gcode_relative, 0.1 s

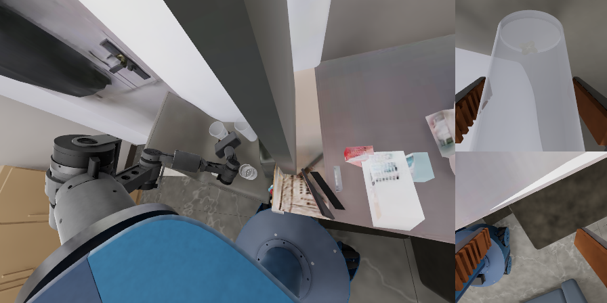R 489 -487 453, 12 0 -99, 0 -100 0, 68. L 424 556 66, 37 76 -53, -90 44 0, 60. Base. Head 42 79. Camera 321 38 790, 4 53 -85, 52 -74 -43

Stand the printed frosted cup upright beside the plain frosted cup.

T2 G91 G1 X-0.4 Y-0.4 Z-4.8 A0.0 B0.0 C0.0 S56.9
